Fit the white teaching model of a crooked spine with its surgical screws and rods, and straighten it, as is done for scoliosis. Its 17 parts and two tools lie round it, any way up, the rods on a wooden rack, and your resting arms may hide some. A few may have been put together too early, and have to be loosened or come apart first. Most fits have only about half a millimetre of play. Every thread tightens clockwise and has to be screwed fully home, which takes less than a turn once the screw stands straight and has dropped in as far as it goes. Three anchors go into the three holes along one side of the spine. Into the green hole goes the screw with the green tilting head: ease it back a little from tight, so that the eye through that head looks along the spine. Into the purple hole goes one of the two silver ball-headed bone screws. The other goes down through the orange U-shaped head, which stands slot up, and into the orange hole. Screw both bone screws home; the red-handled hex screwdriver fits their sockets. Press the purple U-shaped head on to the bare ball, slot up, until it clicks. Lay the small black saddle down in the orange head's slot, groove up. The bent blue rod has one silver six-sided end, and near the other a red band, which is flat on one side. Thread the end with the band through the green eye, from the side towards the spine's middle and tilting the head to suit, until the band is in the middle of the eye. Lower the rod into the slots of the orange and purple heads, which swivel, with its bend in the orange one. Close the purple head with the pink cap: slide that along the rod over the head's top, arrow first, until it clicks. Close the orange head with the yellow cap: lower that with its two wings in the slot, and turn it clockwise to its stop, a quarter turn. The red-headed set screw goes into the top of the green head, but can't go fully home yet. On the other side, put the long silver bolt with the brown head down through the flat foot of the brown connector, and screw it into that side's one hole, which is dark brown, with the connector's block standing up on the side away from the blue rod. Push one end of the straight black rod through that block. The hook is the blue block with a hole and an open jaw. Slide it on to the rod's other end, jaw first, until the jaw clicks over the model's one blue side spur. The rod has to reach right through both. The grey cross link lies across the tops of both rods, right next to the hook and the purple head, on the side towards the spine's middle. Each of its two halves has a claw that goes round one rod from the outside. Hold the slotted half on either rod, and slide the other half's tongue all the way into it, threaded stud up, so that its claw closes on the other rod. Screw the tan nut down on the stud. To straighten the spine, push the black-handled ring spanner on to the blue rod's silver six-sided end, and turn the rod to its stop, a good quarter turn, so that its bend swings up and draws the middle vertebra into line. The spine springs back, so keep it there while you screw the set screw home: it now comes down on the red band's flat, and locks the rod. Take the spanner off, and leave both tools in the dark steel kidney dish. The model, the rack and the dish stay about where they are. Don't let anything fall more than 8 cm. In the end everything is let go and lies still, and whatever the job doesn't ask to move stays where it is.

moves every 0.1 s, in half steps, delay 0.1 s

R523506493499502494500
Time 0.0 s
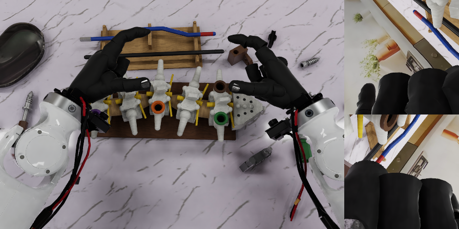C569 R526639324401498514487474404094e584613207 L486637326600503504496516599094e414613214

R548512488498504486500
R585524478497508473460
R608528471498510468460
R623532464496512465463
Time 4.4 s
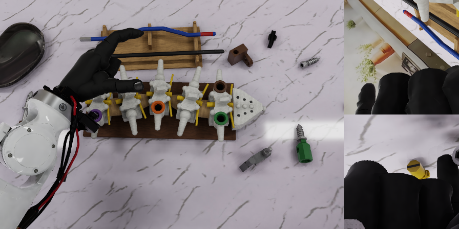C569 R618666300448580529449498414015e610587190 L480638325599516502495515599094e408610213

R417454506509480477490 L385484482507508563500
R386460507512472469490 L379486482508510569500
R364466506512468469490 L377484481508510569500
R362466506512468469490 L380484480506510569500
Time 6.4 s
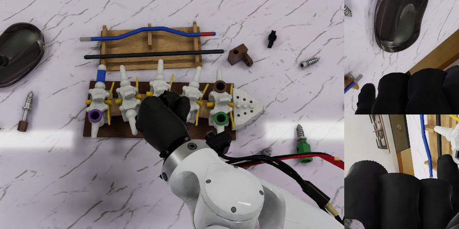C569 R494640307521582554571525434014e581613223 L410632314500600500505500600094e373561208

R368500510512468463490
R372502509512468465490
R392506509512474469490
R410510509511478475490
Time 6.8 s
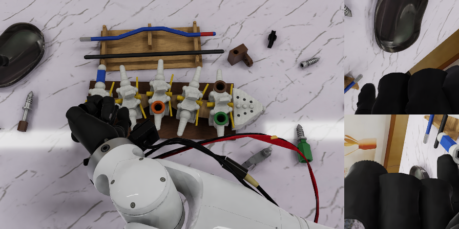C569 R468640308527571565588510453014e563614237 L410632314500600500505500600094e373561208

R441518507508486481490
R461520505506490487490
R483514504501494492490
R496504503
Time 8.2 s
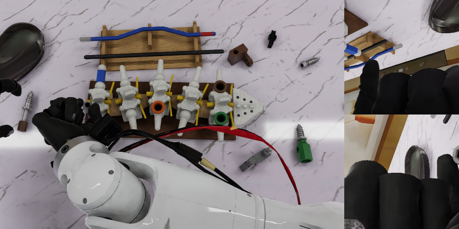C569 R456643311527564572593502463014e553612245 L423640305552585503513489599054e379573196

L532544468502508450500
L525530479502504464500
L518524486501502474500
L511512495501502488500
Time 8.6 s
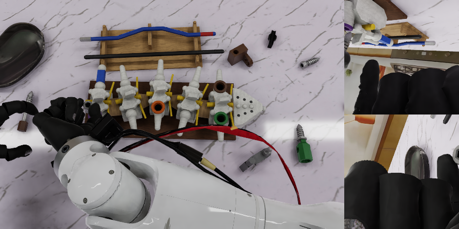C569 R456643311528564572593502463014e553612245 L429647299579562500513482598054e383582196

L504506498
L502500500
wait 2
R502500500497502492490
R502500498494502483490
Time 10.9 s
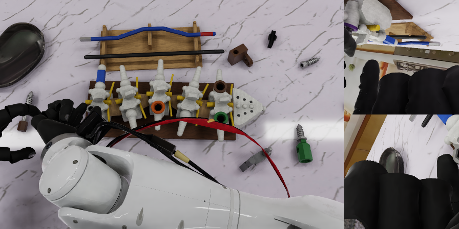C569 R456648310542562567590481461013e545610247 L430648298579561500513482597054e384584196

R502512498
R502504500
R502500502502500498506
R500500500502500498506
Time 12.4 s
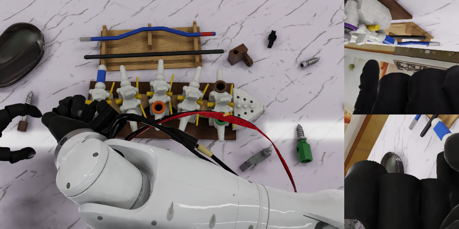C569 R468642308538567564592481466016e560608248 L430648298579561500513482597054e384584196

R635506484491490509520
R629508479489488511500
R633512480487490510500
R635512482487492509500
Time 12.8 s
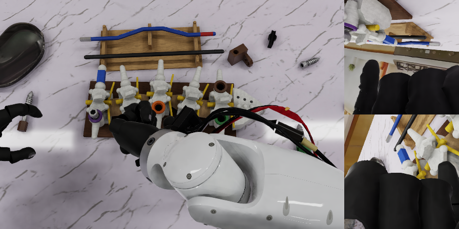C569 R492644305529574561595484474035e587601246 L430648298579561500513482597054e384584196

R635514480489492509500
R637514480489490509500
R637518480487490509500
R639522482487492507500
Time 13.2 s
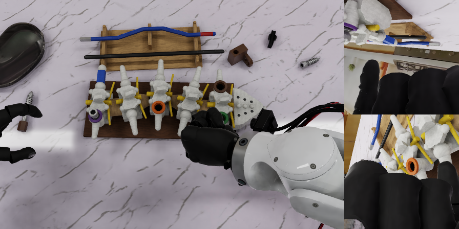C569 R519647300518581556598490483035e612584235 L430648298579561500513482597054e384584196

R639530482487492507500
R639538482487492507500
R637540482487494507500
R635542482487494505500
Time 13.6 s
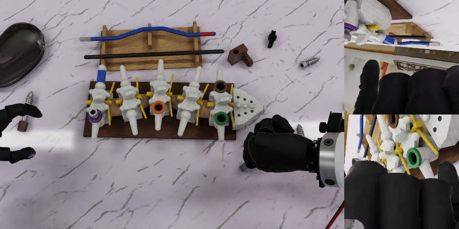C569 R545652296508587549600496491035e622567224 L430648298579561500513482597054e384584196

R617538484488494503500
R600534486490496503500
R572526490494498503500
R553522492494498501500
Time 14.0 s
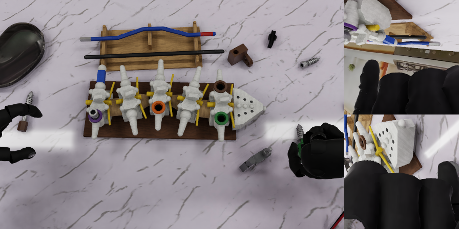C569 R566659294502590543600500496035e624562221 L430648298579561500513482597054e384584196

R525510495
R508504499
hold
hold
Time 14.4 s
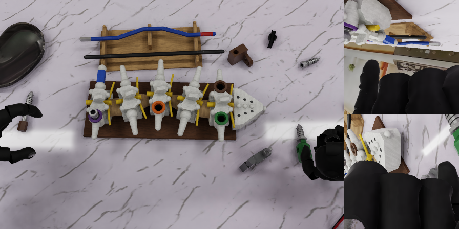C569 R571660293501591541600500497035e624562221 L430648298579561500513482597054e384584196

R485514492501500494500
R472528483501500488500
R472536481499498492500
R485536490
R500534500
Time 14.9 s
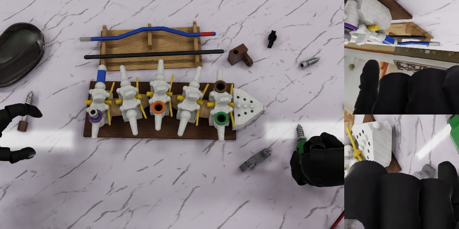C569 R567665291506590542600495497035e623564222 L430648298579561500513482597054e384584196

R504532502
R504520500
R502510498
R500502498500500498472
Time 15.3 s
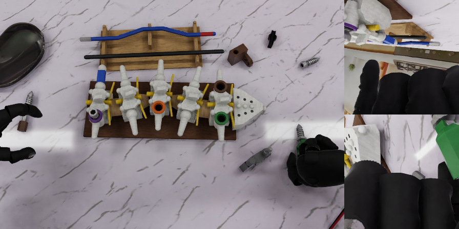C569 R567670292506591542600495497035e622568223 L430648298579561500513482597054e384584196

R500502498500500498472
R500502496500500500489
R502502496500500500489
R502502498500500500489
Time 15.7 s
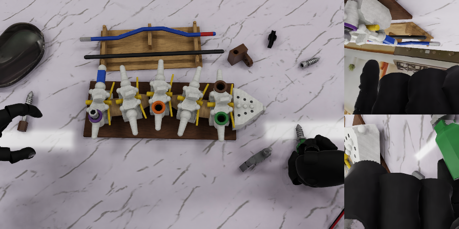C569 R567670292506590542600495497024e622568223 L430648298579561500513482597054e384584196

hold
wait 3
R500476500
R500452500
R483432510489510509490
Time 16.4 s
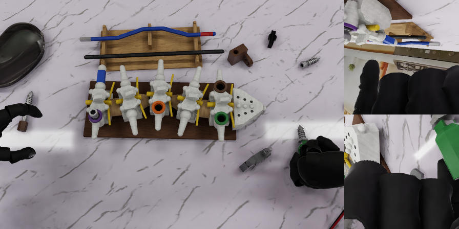C569 R567668291507591542600494497024e623566223 L430648298579561500513482597054e384584196

R464430518476520517490
R438432531460530530490
R423436537447540540490
R414438544442546543490
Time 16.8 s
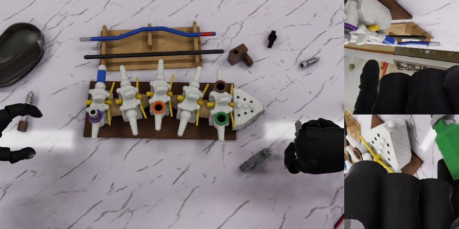C569 R559656293497599517597507478024e623565223 L430648298579561500513482597054e384584196

R420442543443546542490
R421442541443546542490
R421444539441546541490
R421446537443544542490
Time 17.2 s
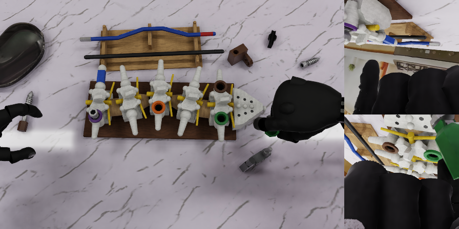C569 R542644300465591479578516440024e620572229 L430648298579561500513482597054e384584196

R421448535443544542490
R432464530452538535490
R443478523460530530490
R460494515469522521490
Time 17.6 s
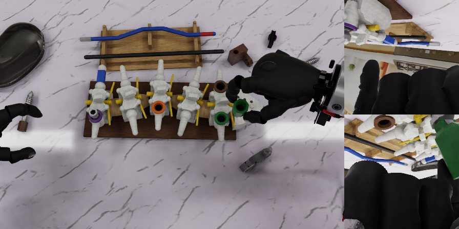C569 R527635307433565463552506415024e616578233 L430648298579561500513482597054e384584196

R471504511478516514490
R485504506489508507490
R494502501
hold
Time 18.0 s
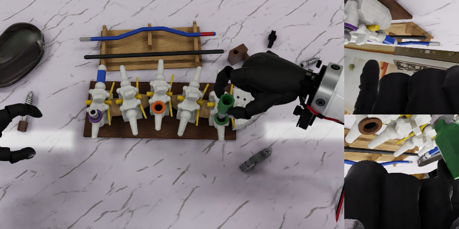C569 R522636308425554462544498410024e614581235 L430648298579561500513482597054e384584196

R498496500
R496496500
R496496500
R498496500
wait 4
R502508502
R504518502500502498490
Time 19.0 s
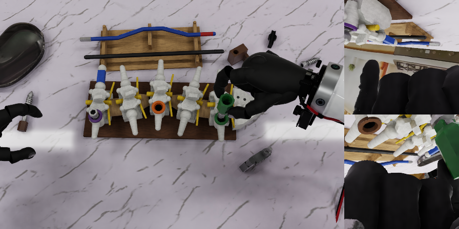C569 R522636308425554462544498410024e614581235 L430648298579561500513482597054e384584196

R504528502
R502532500
R500532498
R500532498
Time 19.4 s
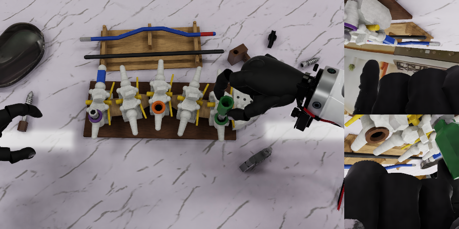C569 R522640309425554463543498410024e613583235 L430648298579561500513482597054e384584196

R500532498
R500530498
R500520498
R502516498
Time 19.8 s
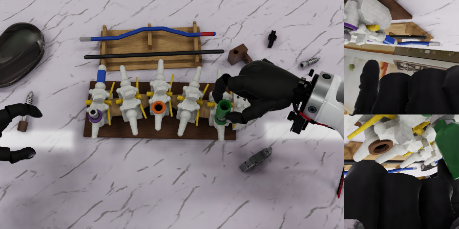C569 R522644309424553463543499410024e611585236 L430648298579561500513482597054e384584196

R504516497
R504516497
R504516497
R504516497
R504516497
R504516497
R504516497
R504516497
R504516497
R504516497
R504516497
R504508497
R504502497
R504502497
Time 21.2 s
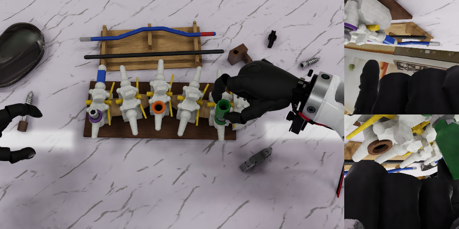C569 R522644309424554463543499410024e611585236 L430648298579561500513482597054e384584196

R504502500
R504504500
R502504500
R502504500
R504504500
R502502500
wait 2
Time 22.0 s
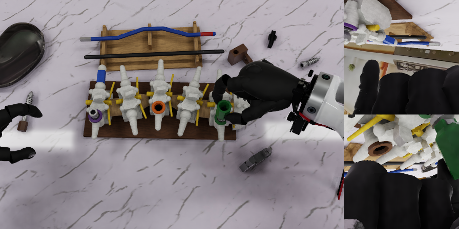C569 R522644309425554463543498410024e611585235 L430648298579561500513482597054e384584196

R502502500500500498518
R502502500500500498518
R500500500500500500510
hold
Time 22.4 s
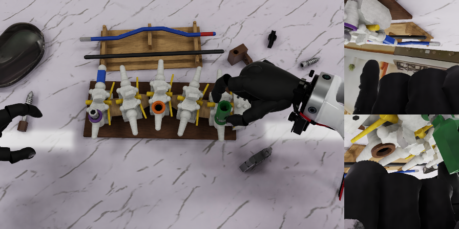C569 R523644309425555463543497410034e611585235 L430648298579561500513482597054e384584196

hold
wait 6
R500500500510484497500
R500500500521470492500
R503500506536454488500
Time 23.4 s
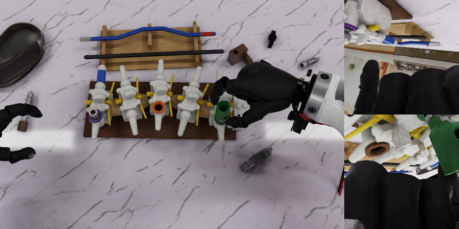C569 R522644308429558460550501414034e610585237 L430648298579561500513482597054e384584196

R503500506546440485500
R501498512550432484500
R500494514554430484500
R500492516556428485500
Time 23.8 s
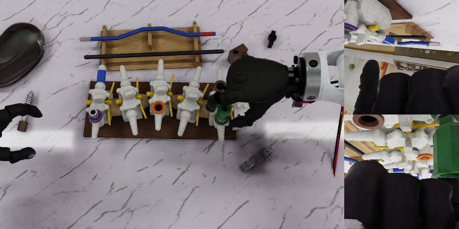C569 R522645307457579456584518449034e604586247 L430648298579561500513482597054e384584196

R501494510558424483500e470444583
R499496506559418481500e472426585
R503496506557420479500
R503498506546438483500
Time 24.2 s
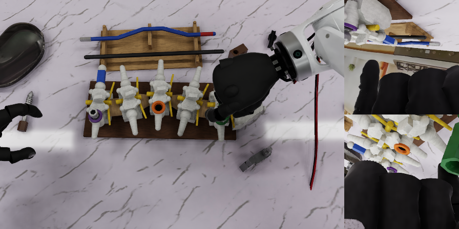C569 R522645308486596477598516507034e598578260 L430648298579561500513482597054e384584196

R500496502538450486500
R500498500525464491500
R496496502519474494500
R500500502510488497500e497478512
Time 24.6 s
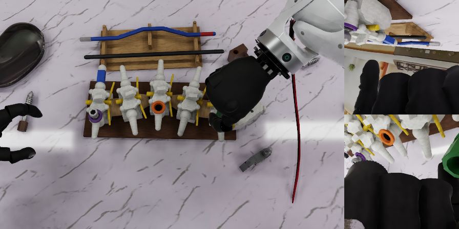C569 R522645309499600498591502540034e595571267 L430648298579561500513482597054e384584196

Re499484508
R504500502
hold
hold
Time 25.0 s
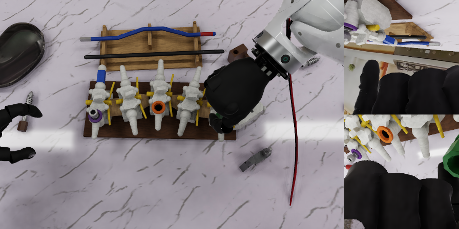C569 R522645309499600500590501544034e595569268 L430648298579561500513482597054e384584196

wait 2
R502502500500494500500
R502504498500488498500
R502502500500492498500
hold
R502500502500500500473
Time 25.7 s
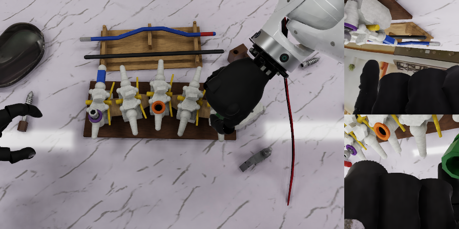C569 R522645309500600501588500548034e593568269 L430648298579561500513482597054e384584196

R500500500498500500473
R500500500498500500490
R500500500500500500490
R500500500500500500490
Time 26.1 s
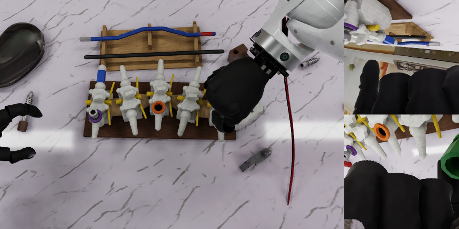C569 R522645309500600500588500548024e594568269 L430648298579561500513482597054e384584196

R500502500500516500490
R500502500500530500490
R502502496500538502490
R502502496500542502490
R502502496500544500490e541510457
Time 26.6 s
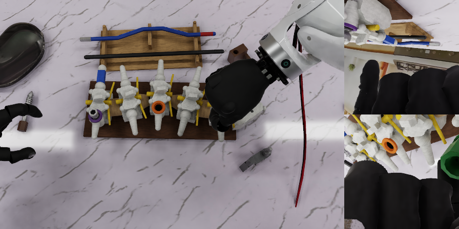C569 R522645309500600500596500528024e599571263 L430648298579561500513482597054e384584196

R502502496500544500490e537506458
R503502494500544500490
R503502494500544500490
R500502496500544500490
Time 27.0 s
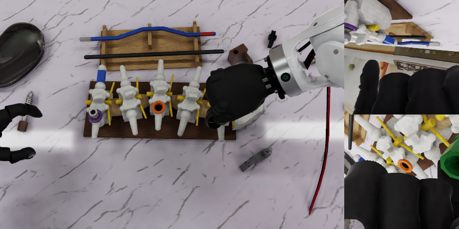C569 R522645309500600500600500495024e607573255 L430648298579561500513482597054e384584196

R500502496500544500490
R503502494500544500490
R503502494500546500490
R501502494500546500490
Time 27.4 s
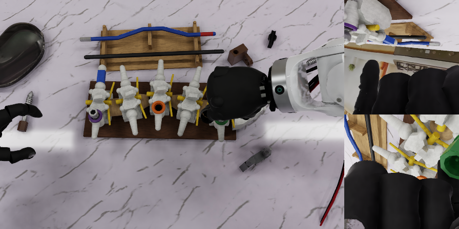C569 R522645309500600501593500462024e611575247 L430648298579561500513482597054e384584196

R501502494500544500490
R501502494500544500490
R501502494498544500490
R501502494498544500490
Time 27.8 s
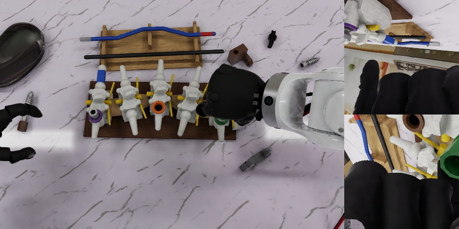C569 R523645309500600501575501434024e612577242 L430648298579561500513482597054e384584196

R499502494500544500490
R499502494500544500490
R499502494498544500490
R499502494498544502490
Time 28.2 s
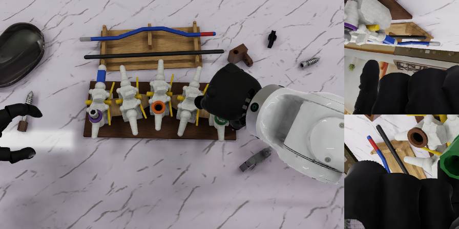C569 R523646309501600501549501413024e610581242 L430648298579561500513482597054e384584196

R499502494500544502490
R499502494500544500490
R497502496498544500490
R497502496498544502490
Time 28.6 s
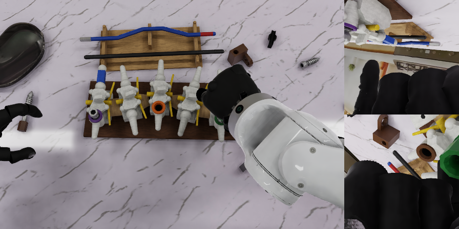C569 R523646308501600501514501401024e604588244 L430648298579561500513482597054e384584196

R497502496500544502490
R497502496500544500490
R494502497498544500490e447544508
R496502500498534502490e452542496
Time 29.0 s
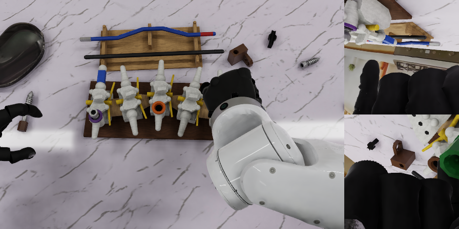C569 R523646308501600501486501401024e597594247 L430648298579561500513482597054e384584196

R496502500500526504490
R498502498500514502490
Re489512495
Re493510493
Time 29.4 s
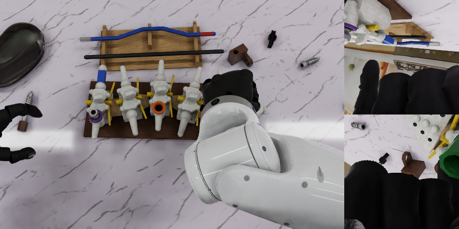C569 R523646308500600500471501404023e591599247 L430648298579561500513482597054e384584196

hold
hold
hold
R498502500500514500490
R498502498500528500490
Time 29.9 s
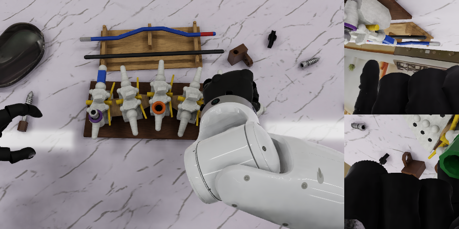C569 R523646308500600500469501405023e588602245 L430648298579561500513482597054e384584196

R496502498500536500490e408582429
R498502498498540500490e360610375
R501506494497546506490
R504506497497544506490
